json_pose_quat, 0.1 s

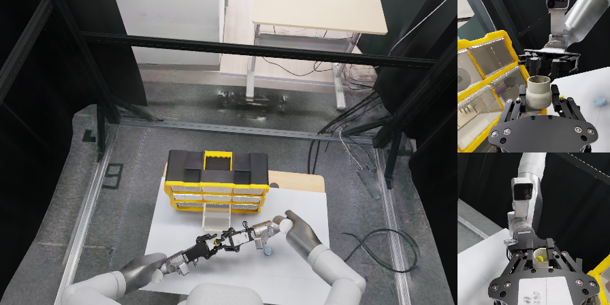R 298 45 204, -42 91 6, 80 33 50, 17. L 313 66 173, 47 -82 31, -70 -57 -43, 33. Camera 56 15 1346, 48 3 -87, 10 -99 2
{"right": {"position": [0.298, 0.045, 0.204], "rotation": [0.490, -0.207, -0.653, -0.540], "gripper": 0.017}, "left": {"position": [0.313, 0.066, 0.173], "rotation": [0.231, 0.424, -0.404, 0.777], "gripper": 0.033}}

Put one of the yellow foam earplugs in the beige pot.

{"right": {"position": [0.298, 0.045, 0.203], "rotation": [0.489, -0.207, -0.654, -0.539], "gripper": 0.020}, "left": {"rotation": [0.230, 0.424, -0.404, 0.777], "gripper": 0.000}}
